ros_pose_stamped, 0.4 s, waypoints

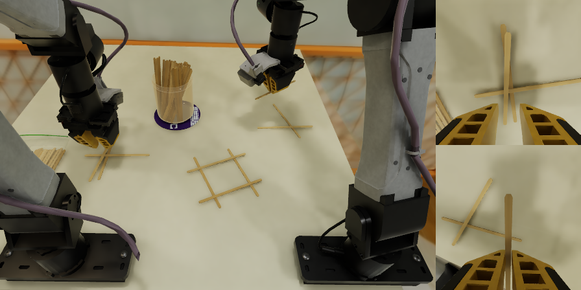R 387 -138 79, -1 -1 -100, 80 60 -2, 4. L 228 242 43, -2 0 -100, -9 -100 0, 20. Camera -165 7 454, 69 -2 -72, 0 -100 3
right_pose: {position: {x: 0.3874, y: -0.1377, z: 0.0793}, orientation: {x: -0.446, y: -0.895, z: 0.009, w: 0.002}}
right_gripper: {position: 0.0041}
left_pose: {position: {x: 0.2281, y: 0.2425, z: 0.0430}, orientation: {x: 0.999, y: -0.046, z: -0.009, w: 0.002}}
left_gripper: {position: 0.0199}

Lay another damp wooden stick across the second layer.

right_pose: {position: {x: 0.3268, y: -0.1125, z: 0.0801}, orientation: {x: -0.638, y: -0.770, z: 0.007, w: 0.006}}
right_gripper: {position: 0.0013}
left_pose: {position: {x: 0.2270, y: 0.2426, z: 0.0362}, orientation: {x: 0.998, y: -0.067, z: -0.007, w: 0.001}}
